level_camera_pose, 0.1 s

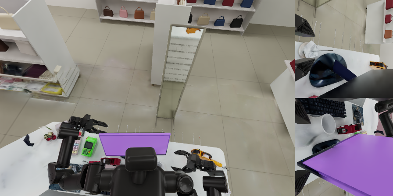R 195 1118 258, -81 51 27, 32 0 95, 90. L -292 1172 494, 82 57 1, 0 1 -100, 45. Camera 1337, 2 83 56, 100 -3 0
R549780314419551527532500595090 L427793373582557501500501400045

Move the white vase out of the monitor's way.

R543781306415550514517501599090 L433796374580557484480500402045
